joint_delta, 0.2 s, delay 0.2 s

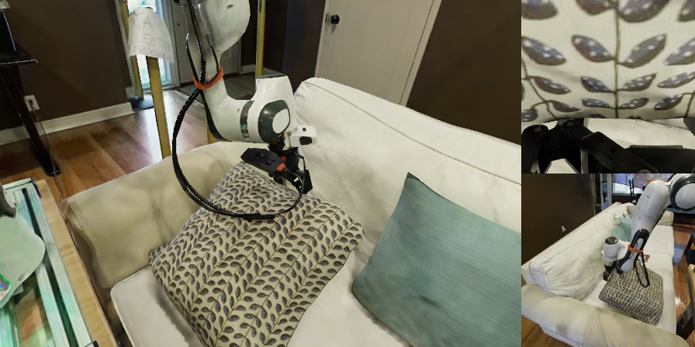R joints 4 53 -9 -107 -20 168 19, 629 -62 325, 14 -20 -97, 4 98 -19, 89. Camera 115 -486 848, 56 61 -56, 76 -65 5

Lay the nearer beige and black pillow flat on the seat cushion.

R487534512545497507480500
